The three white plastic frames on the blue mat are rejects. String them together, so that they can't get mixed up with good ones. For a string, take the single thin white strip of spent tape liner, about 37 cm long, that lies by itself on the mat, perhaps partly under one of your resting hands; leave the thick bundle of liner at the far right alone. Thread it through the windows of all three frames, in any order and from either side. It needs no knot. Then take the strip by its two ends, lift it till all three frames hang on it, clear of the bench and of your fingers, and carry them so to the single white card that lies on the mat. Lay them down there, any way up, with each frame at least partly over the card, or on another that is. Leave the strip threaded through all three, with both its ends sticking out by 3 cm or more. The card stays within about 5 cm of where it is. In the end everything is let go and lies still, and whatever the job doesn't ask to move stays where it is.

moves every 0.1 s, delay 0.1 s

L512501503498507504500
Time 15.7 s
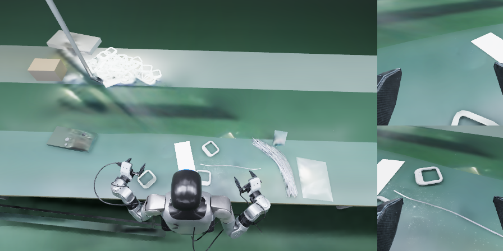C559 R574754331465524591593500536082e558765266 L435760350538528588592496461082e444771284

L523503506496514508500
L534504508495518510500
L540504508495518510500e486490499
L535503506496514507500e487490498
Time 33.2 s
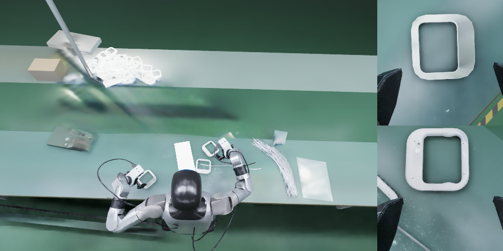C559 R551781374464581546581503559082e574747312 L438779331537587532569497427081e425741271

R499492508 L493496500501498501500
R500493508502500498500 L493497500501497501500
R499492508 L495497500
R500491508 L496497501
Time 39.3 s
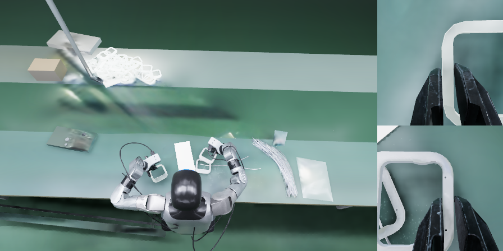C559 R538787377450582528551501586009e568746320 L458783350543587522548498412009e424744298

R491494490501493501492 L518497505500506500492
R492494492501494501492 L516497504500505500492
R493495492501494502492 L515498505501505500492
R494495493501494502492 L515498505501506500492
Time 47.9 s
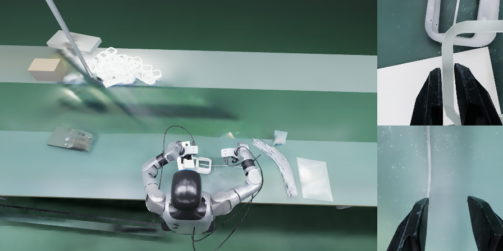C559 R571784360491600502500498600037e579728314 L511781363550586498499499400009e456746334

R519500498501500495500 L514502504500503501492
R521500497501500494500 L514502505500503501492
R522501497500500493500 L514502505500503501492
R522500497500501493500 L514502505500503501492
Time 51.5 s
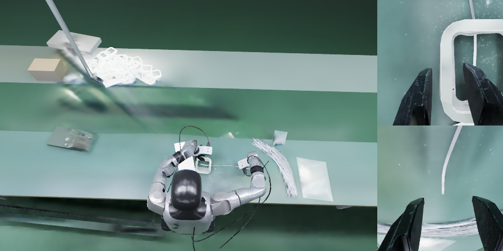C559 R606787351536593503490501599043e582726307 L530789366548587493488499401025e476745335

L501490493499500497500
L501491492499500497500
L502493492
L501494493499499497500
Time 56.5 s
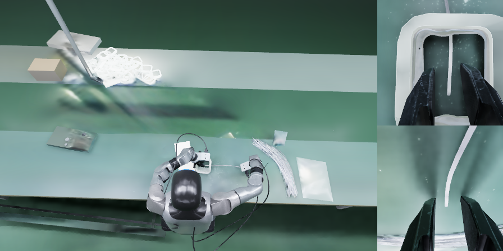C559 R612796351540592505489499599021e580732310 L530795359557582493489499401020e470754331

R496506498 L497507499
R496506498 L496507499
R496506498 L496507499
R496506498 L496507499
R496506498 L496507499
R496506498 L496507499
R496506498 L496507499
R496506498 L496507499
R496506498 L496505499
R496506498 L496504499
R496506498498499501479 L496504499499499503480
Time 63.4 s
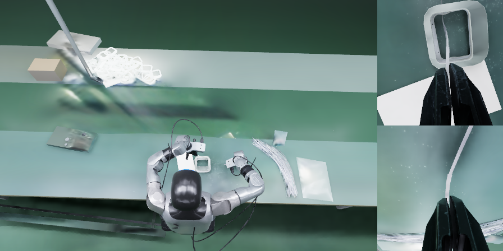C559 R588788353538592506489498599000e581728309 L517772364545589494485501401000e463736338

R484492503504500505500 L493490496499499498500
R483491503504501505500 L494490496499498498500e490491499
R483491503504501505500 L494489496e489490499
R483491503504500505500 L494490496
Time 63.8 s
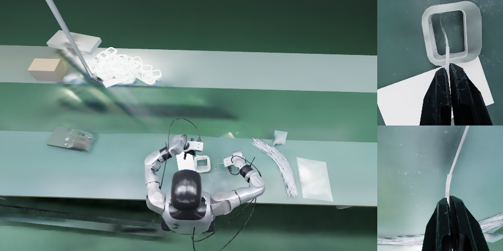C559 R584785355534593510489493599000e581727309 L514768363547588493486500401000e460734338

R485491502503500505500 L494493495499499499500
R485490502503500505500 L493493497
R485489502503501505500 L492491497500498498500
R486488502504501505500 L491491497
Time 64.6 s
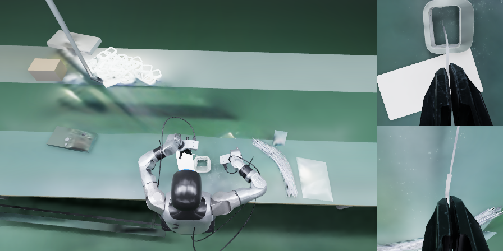C559 R575777356526595518491483598000e582724307 L508761362550587495490500400000e453730336

R486488502503500505500 L492491498
R487487502503500505500 L491491498499499498500e489490495
R488486501503501505500 L490492498499499498500e489490495
R488485501504501505500 L490493498499499498500
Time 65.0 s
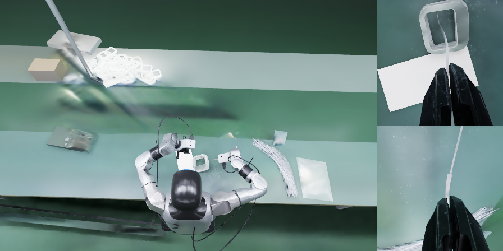C559 R571772357521595523492478597000e582722307 L504756361552586496492500400000e449727335

R488486501504500505500 L491494498
R488486501504500506500 L491492499499498498500
R488487501503500505500e499490498 L492491499
R488486501503500505500e499490498 L491491499
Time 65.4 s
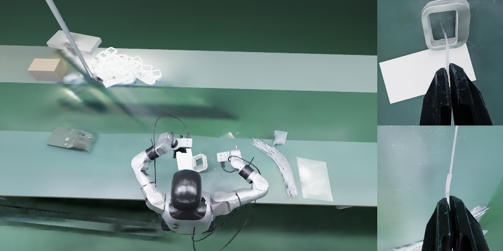C559 R568768358517595527494473596000e582720306 L501754361553585497494500400000e446725333

R490488499502500505500 L490492499499498498500
R491491497501500505500 L489492500
R489486500503500505500 L490492499500498498500e490491492
R489485501504500505500 L489493500e490491492
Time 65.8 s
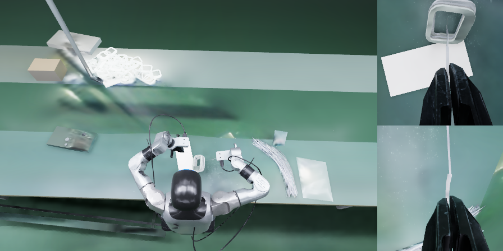C559 R565762358512594531495469595000e582717305 L497750361554584498496500400000e443723331

R489485500504501505500 L490494499499499498500
R490487500503501505500 L491496499498499498500
R490486501503500505500 L490495500499498498500
R491486501503500505500 L491494501499498498500
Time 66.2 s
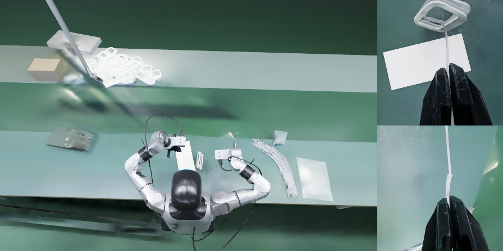C559 R561757358507593536497465593000e582715304 L493748360555583499497500400000e440721329

R490486501503500505500 L491494501499498498500
R490487500503500505500 L492495501499498498500
R491488500503500505500 L492495502499498498500e494493493
R493489500502501504500 L493495502499498498500e494492493
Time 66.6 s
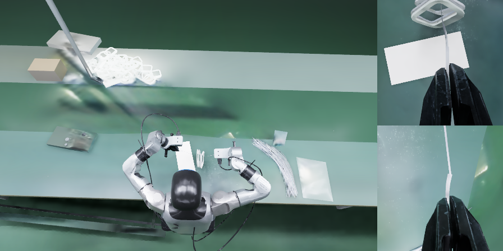C559 R559752358503592539499461592000e582714303 L491745360557582499498500400000e438720327

R493489501502501504500 L493498501499498498500
R493491500502500503500 L493501501498498498500
R493493500502500503500 L494499502
R494494500502500503500 L495499502
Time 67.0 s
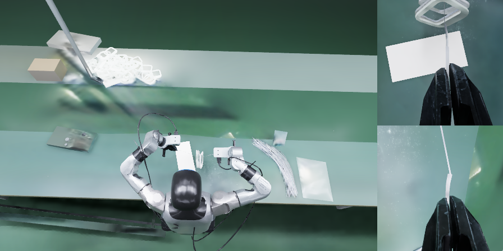C559 R557749358500591542500458591000e582713303 L489744360558582500499500400000e437718325

R495494501502500504500 L495500502499497499500
R495494501502500504500 L494500503499497499500
R496495501502500503500 L495500502499497498500
R496496500501500503500 L496499501e497495495
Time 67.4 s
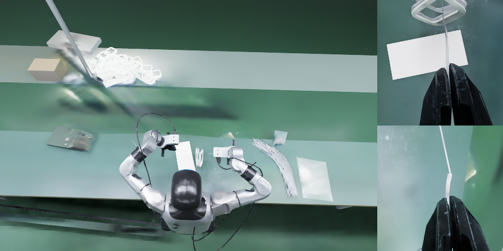C559 R556747359498590544502456590000e582713303 L487744360558581500500500400000e436718325

R496495500501500503500 L496499502e497494495
R496495500502501503500 L496501502
R496495501502501503500 L496503502498498499500
R496495501502500503500 L496500503499497498500
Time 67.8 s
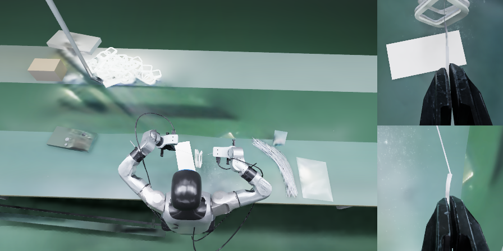C559 R555745359496589546503454589000e582713302 L487743360559581499500499400000e435716323

R496495501502500503500 L495499503499497498500
R496495501502500503500 L495499503499497498500
R495496500501500503500 L496499503
R496497500501501503500 L497500502
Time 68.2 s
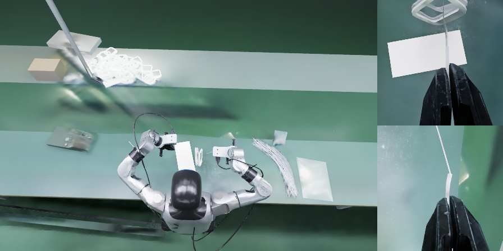C559 R554743359493587549504451587000e582712302 L485742360560580501502499400000e435716323

R497498501 L497500502
R498499501 L498501502
Re499496498 L498501502
Re499496498 L498501502
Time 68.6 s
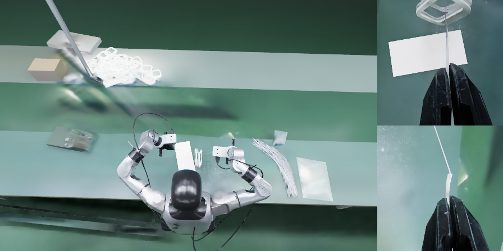C559 R553742359493586551505449586000e582712301 L485742360560580501503499400000e434716322

R500504499 L498501502
R501505499 L499501502
hold
R500498501
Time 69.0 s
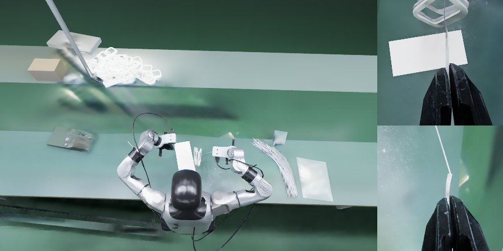C559 R553743359492587549506451587000e582711301 L485742361561580501504499400000e434716322

hold
hold
hold
hold
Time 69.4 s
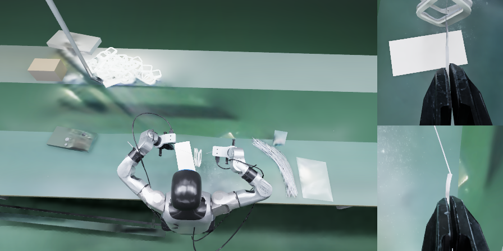C559 R553743359492587549506451587000e582711301 L485742361561579501504499400000e434716322

hold
hold
R498503505500499500500 L498504502500496500500
R496507509500497500500 L496508505500492500500
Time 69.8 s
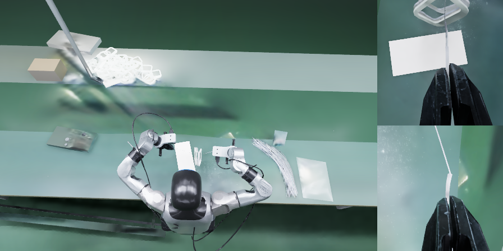C559 R553743359492587549506451587000e582711302 L485743361561579501505498400000e434717322

R495509513501497500500 L494510506500489500500
R497506510 L496507503500493500500
R496507509501498499500 L495507503500494500500
R495508510 L493508503501494501500
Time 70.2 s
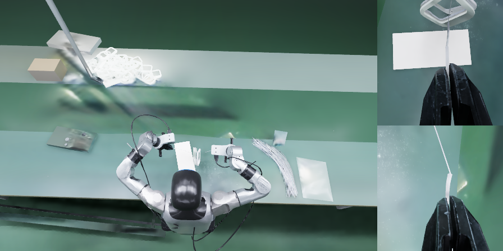C559 R551746362490587549504451587000e581713305 L483746363561579507515498401000e433718321

R493509512501498500500 L492510504501493501500
R494509512 L492510504501493501500
R494509512501498499500 L492510504500493500500
R495507508 L494506503500495500500
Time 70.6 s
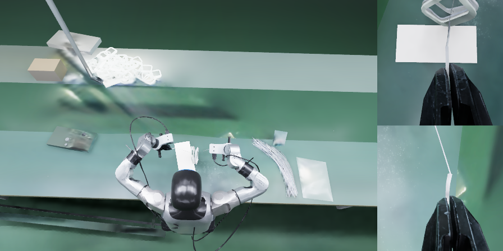C559 R549749366488587548503452587000e580715308 L480749364559579512523498403000e432719320

R494506506 L493506502500496500500
R491506506502498500500 L491507501501495500500
R488508506 L489509501501494501500
R488509506501498500500 L491508501501494501500
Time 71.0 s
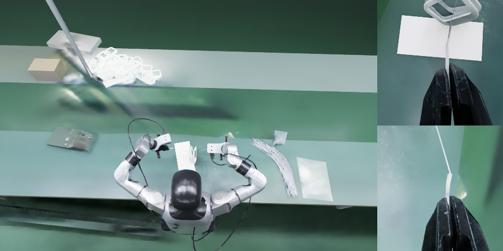C559 R545752368487587548501452587000e579718312 L476753365558580517530498405000e430720318

R488510505 L491508501501494500500
R491507504501498499500 L492507500500495500500
R490504503 L490505499
R487502501502498499500 L489504499500500502500
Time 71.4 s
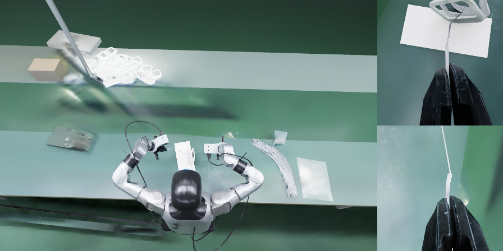C559 R542756369487587547500452588000e577720316 L473755365557580520536498407000e428721315

R483503500502498499500 L485505498
R483503499502498499500 L483507499500500503500
R483503499502498499500 L481507499500500503500
R484502499 L483506499
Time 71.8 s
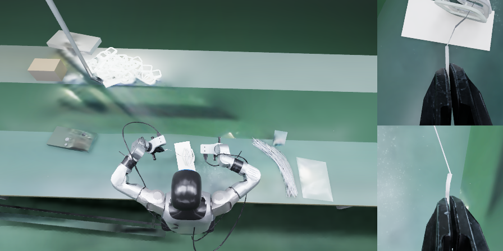C559 R537758369487587547499452588000e575721319 L469757365556580520536498407000e427721313

R484502499502498499500 L483506499500500503500
R484503499502498499500 L483506499500500503500
R483503499502498499500 L482507499499500503500
R483503500502498499500 L481507499499500503500
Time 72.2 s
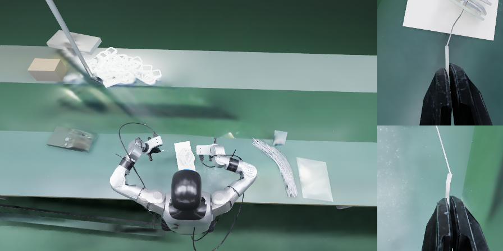C559 R532760369487587547498453588000e571722323 L463759365555582519535498407000e426721311

R483502500502498499500 L481507499499499503500
R484502500 L482506499500499503500
R486504500 L484509498500500503500
R488506500 L484511498500500503500
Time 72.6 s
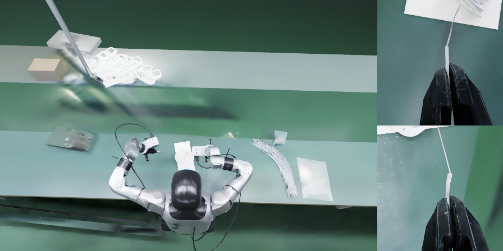C559 R527762368487588547497453588000e568724326 L459761364553583519536498407000e426721310

R489507500 L485512499499500503500
R489508500502498499500 L485512499
R488508500 L485513499
R488508500 L485513498500500503500
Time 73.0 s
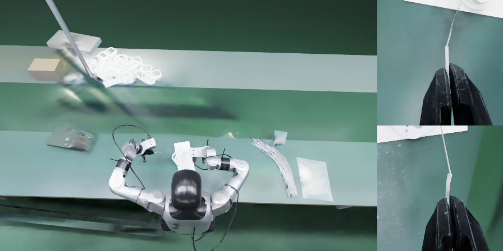C559 R523765368487587547496452588000e565726328 L454765364552584518536498407000e425722309

R491506500 L487509499
R495507501 L490510499
R497510501 L492514499
R497512501 L493517498499500502500
